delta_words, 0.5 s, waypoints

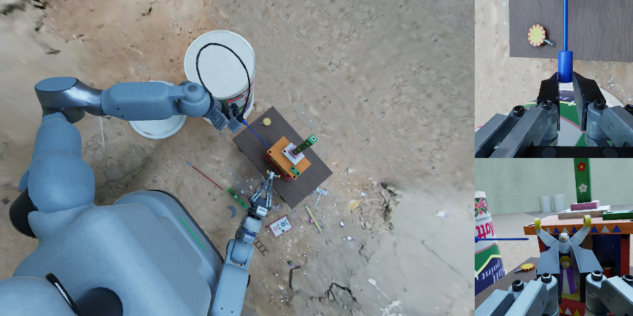R 126 932 55, 40 -8 91, 91 6 -40, 12. L 18 943 289, 49 87 7, -66 43 -61, 12. Camera 1205, 0 99 14, 100 0 0

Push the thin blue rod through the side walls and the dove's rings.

R left 11 down 26 near 3 tipnear 4 ccw 3 tipright 1 close 12 L right 10 up 1 near 2 tipaway 0 close 12
